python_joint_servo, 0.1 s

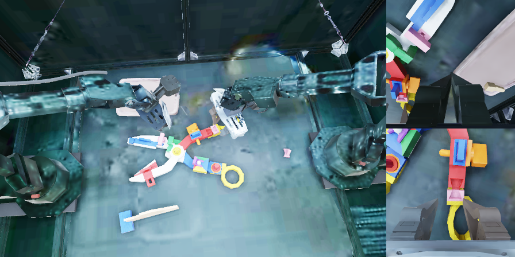R joints -22 14 19 9 51 133, 124 -78 53, -7 15 -99, 94 35 -1, 40. L joints 25 5 28 3 39 -9, 171 111 79, 16 -27 -95, 86 51 0, 0. Camera -168 27 795, 37 -3 -93, -9 -100 -1
right.servo_j([-0.385, 0.237, 0.329, 0.154, 0.882, 2.316])
right.gripper.move(0.040)
left.servo_j([0.442, 0.093, 0.488, 0.060, 0.678, -0.157])
left.gripper.move(0.000)

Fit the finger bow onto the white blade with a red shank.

right.servo_j([-0.444, 0.121, 0.399, 0.214, 1.036, 2.021])
right.gripper.move(0.039)
left.servo_j([0.478, 0.070, 0.482, 0.048, 0.665, -0.120])
